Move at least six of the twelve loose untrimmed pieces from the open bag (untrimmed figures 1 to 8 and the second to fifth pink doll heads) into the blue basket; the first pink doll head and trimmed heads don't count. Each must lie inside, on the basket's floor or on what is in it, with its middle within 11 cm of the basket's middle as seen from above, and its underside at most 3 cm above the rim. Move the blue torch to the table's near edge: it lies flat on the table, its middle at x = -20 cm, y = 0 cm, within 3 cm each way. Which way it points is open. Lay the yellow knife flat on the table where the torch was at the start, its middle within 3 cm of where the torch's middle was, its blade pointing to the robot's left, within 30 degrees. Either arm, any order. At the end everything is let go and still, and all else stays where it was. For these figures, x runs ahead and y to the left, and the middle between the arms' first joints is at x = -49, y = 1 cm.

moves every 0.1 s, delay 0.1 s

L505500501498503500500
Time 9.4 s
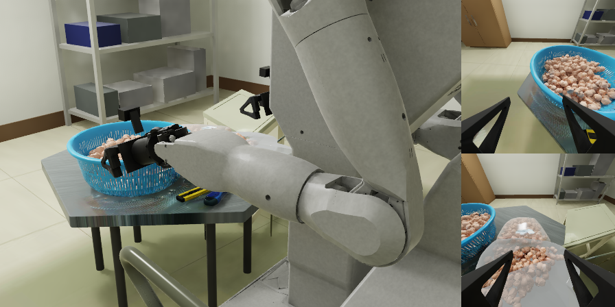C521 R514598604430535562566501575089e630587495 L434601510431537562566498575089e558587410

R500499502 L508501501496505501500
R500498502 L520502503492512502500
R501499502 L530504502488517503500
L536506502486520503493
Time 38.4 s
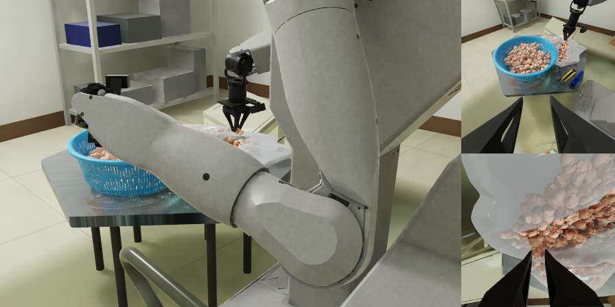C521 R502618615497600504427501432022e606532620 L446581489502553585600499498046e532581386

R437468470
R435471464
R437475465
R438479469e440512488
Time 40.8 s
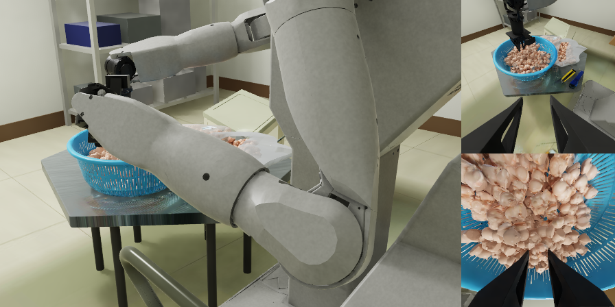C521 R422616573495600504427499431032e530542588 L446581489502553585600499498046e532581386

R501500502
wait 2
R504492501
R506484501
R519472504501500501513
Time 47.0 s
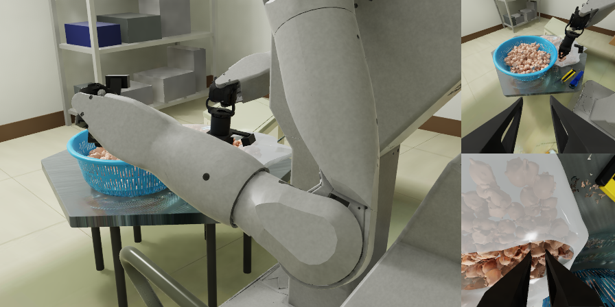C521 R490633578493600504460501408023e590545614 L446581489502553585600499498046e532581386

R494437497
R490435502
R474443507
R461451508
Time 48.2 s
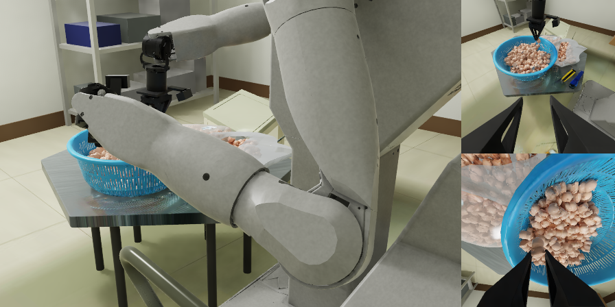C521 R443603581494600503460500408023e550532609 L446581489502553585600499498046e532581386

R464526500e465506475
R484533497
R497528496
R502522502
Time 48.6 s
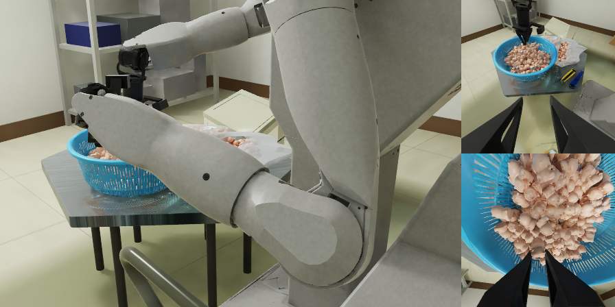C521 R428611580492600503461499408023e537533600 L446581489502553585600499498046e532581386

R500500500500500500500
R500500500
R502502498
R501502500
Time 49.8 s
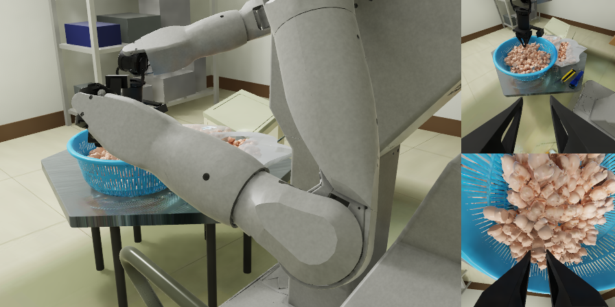C521 R428613579492600503462499408030e536534599 L446581489502553585600499498046e532581386

hold
R498497500
R498497500
R497497500
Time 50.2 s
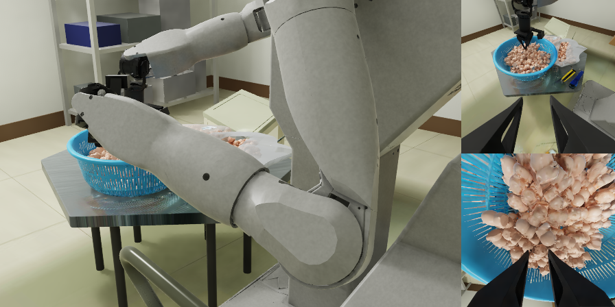C521 R429615579493600503462500408033e536535599 L446581489502553585600499498046e532581386

R498498500
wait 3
R503491500
R506483501
R520473502500498500505
R532465509500497501505
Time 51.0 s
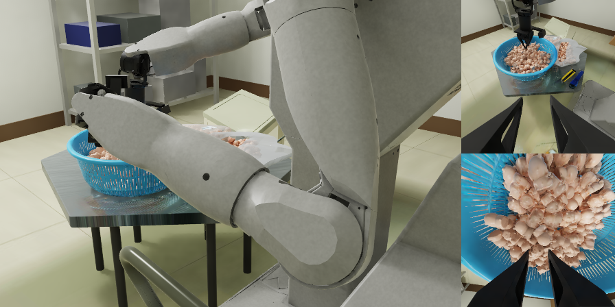C521 R431612578493600502463499407034e539533601 L446581489502553585600499498046e532581386

R553473514501493501500
R567486518502490502500e563483538
R578496518502488502495e573487536
R587501514501486501495e582489532
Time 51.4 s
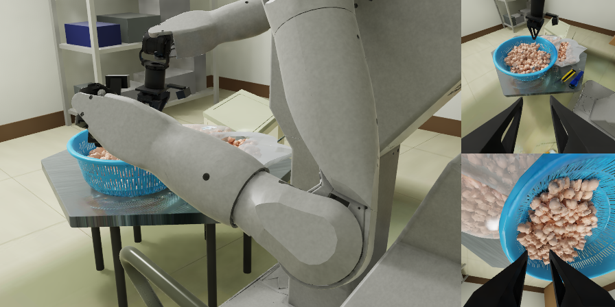C521 R446601582489599503472499404037e554527613 L446581489502553585600499498046e532581386

R592506512501485501491e588493527
R596511512501485502493e593493522
R593527512501489501500e588500514
R590542511500493499500e582507507
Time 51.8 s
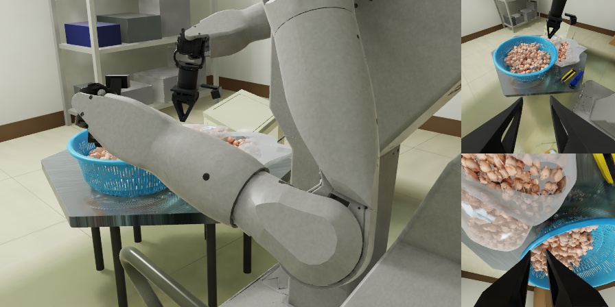C521 R468603585486599502485500401026e575526620 L446581489502553585600499498046e532581386

R571546507500497499500e561512501
R549545504e539514497
R523532500
R502517496
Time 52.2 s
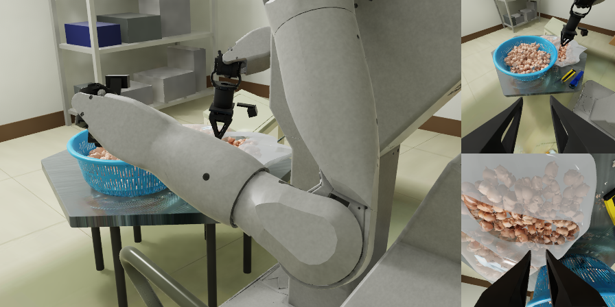C521 R492620589488599502489501401026e594529621 L446581489502553585600499498046e532581386

R492504498
R495504499
R499504500
hold
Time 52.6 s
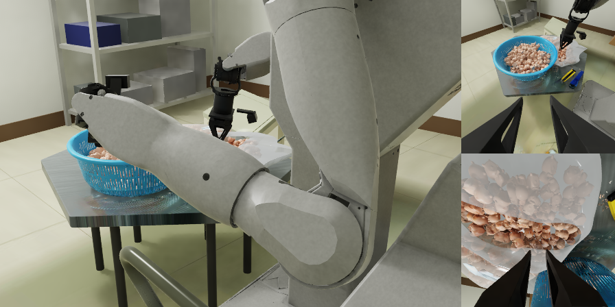C521 R490622588487599502490500401026e594531621 L446581489502553585600499498046e532581386

hold
hold
R506506498499500500505
R512511498499499500505
R516519498
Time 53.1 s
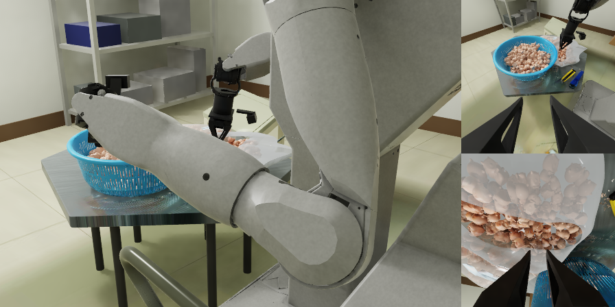C521 R490623588486599501490500400028e594531621 L446581489502553585600499498046e532581386

R518524499
R512522499
R505518500e503514493
R501515501e502515493
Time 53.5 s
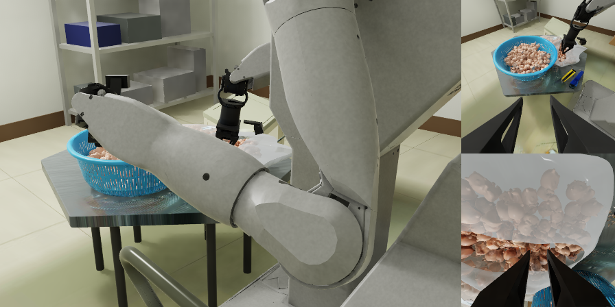C521 R495631587486599501491500400030e596534619 L446581489502553585600499498046e532581386

R502516499
R505517496
R504515498
R505514498500501498495
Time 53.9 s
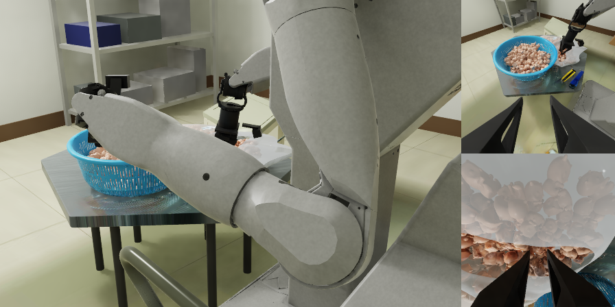C521 R493633588485599502491500400030e597537618 L446581489502553585600499498046e532581386

R505514498500501498495
R505513497499501499491
R505513496499501499491
R507515495499501499491e502507496
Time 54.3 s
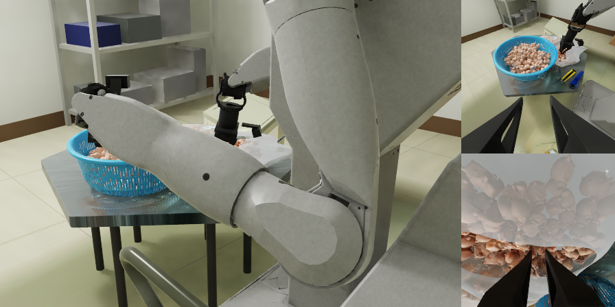C521 R493633589486599502491501400020e596537618 L446581489502553585600499498046e532581386

R506512495499501499492
R506512495499501499492
R506512495499501499495
R506512495499501499495
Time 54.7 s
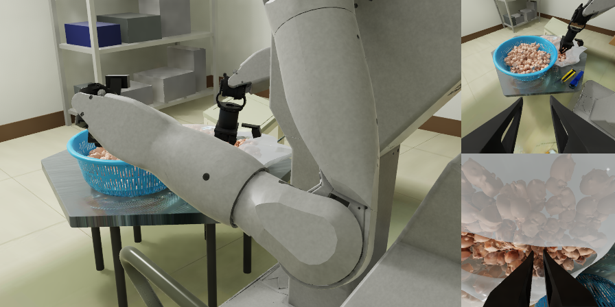C521 R493633589486599503491501400016e597538618 L446581489502553585600499498046e532581386

R506512495499501499505
R506512496
R506512496
R506512495
R506512496
R507512496
R507512496
R506512495
R506512496499501499514
R506512496499501499512
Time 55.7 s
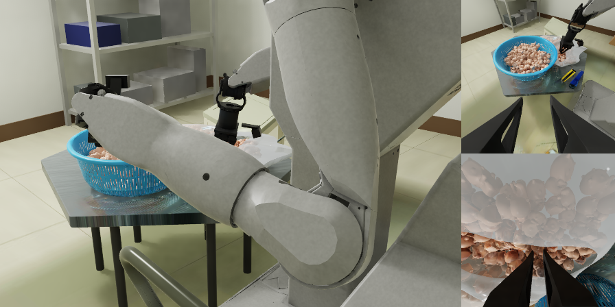C521 R493633589486599502491501400018e597538618 L446581489502553585600499498046e532581386

R507512497499501499508
R507512499
R507512500
R507512500
R506505501
R505498501
R502483502500500499500
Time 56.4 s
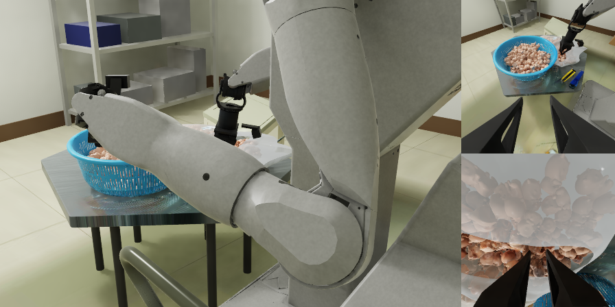C521 R493633587486599501491500400027e597537618 L446581489502553585600499498046e532581386

R498468502
R491461500500494501500
R483459504501490504500
R488476502501492503500
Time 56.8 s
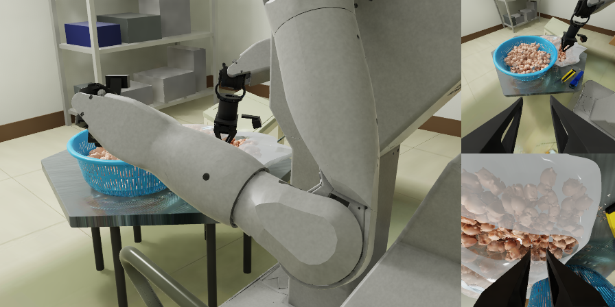C521 R492624586486599499496499400027e597534619 L446581489502553585600499498046e532581386

R494491502501495501500
R499504501
R502511500
R500508500
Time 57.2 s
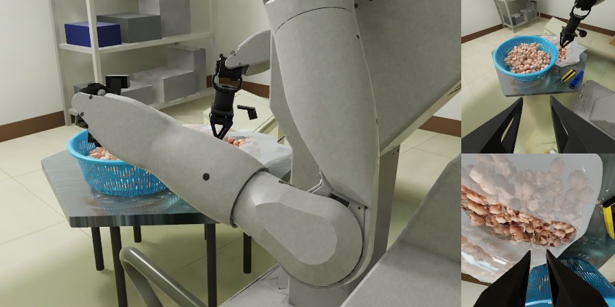C521 R490620587484599500502500400027e595530621 L446581489502553585600499498046e532581386

R500507498
R500503498
R500502500
hold
